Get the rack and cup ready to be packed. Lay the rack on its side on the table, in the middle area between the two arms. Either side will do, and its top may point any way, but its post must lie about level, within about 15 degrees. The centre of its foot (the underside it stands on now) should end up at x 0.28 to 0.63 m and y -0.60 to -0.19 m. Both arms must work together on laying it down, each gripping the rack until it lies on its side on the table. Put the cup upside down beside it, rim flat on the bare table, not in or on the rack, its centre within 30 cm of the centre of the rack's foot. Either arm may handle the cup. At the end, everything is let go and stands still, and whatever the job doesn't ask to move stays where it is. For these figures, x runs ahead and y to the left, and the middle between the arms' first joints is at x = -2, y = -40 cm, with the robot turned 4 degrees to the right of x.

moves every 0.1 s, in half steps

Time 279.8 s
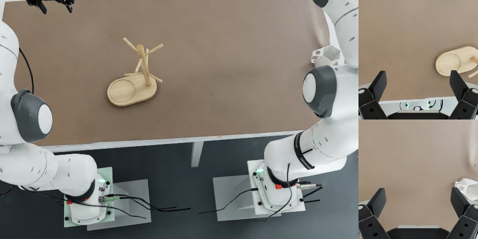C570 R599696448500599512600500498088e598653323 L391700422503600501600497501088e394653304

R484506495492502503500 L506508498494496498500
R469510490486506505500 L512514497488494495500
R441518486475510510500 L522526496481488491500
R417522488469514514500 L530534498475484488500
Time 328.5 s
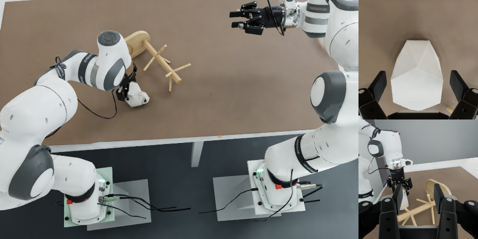C570 R541707418400501493493511599047e601651317 L445768380502600499528500596088e400652280

L496420500
L492388497
L480366493
L471358490
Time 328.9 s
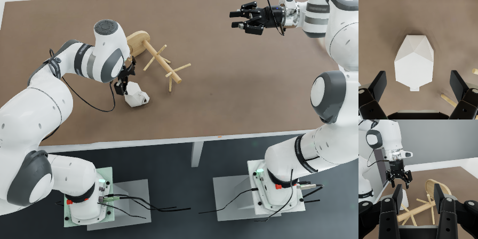C570 R541707418400501493493511599047e601651317 L445757381502600498528501596088e400652277

L443372482
L421390479
L423426479
L437456482
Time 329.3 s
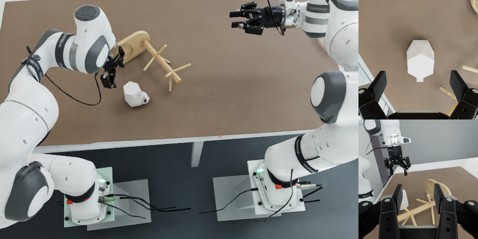C570 R541707418400501493493511599047e601651317 L437740380503600499527500596088e398654268

L455478483
L465490484
L467494482
L465494482
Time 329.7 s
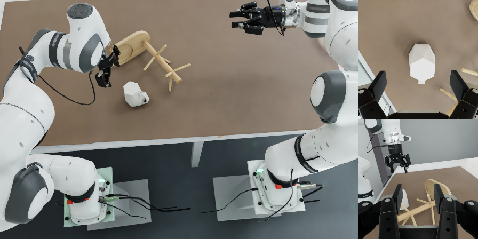C570 R541707418400501493493511599047e601651317 L434739380503600499527500596088e397655266

L467492482
L471492480
L475494480
L479494481
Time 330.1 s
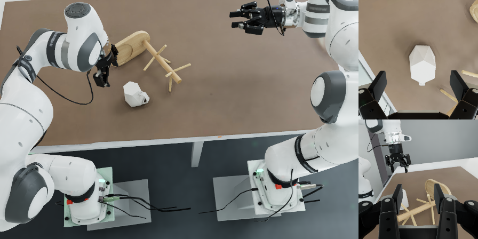C570 R541707418400501493493511599047e601651317 L432739380503600499527500596088e397655266

L479494481
L479494481
L483494483
L489496487
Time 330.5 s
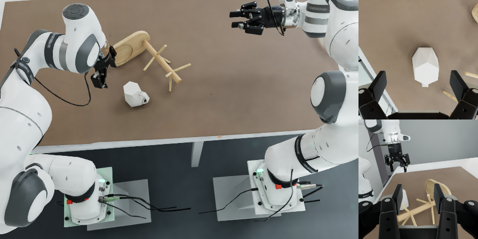C570 R541707418400501493493511599047e601651317 L430738378502600499528501596088e397655264

L495498492
hold
hold
L502502504
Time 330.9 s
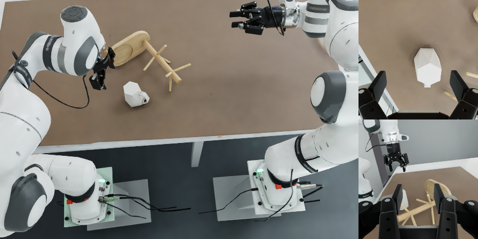C570 R541707419400500493493511599047e601651317 L429738377502600499528500596088e397656262

L502502504
L502502504
L502502504
L502502504
L502502504
L502502504
L502502504
L502502504
L502502504
L502502504
L502500504
L502498504
L502496504
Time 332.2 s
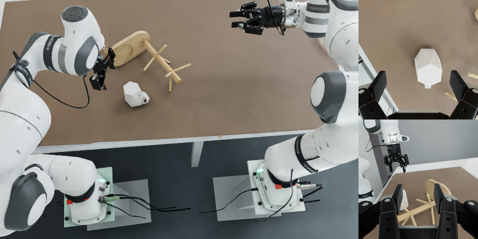C570 R541707419400500493493511599047e601651317 L429738377502600499528501596088e397656263

L502496504
L502496504
L502496504
L502498504
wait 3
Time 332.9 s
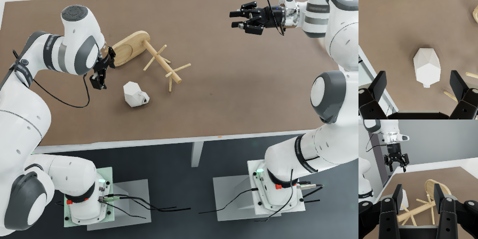C570 R541707419400500493493511599047e601651317 L430738378502600499528500596088e397656263

hold
hold
hold
hold
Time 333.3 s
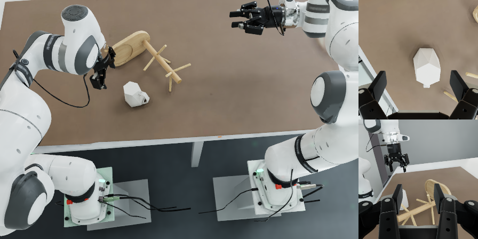C570 R541707419400500493493511599047e601651317 L430738378502600499528500596088e397656263

hold
hold
hold
hold
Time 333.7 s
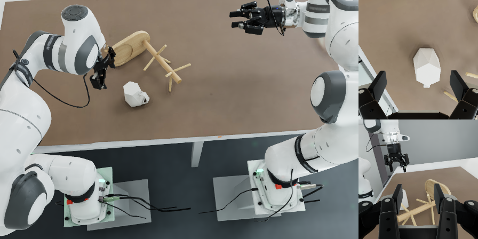C570 R541707419400500493493511599047e601651317 L430738378502600499528500596088e397656263

done
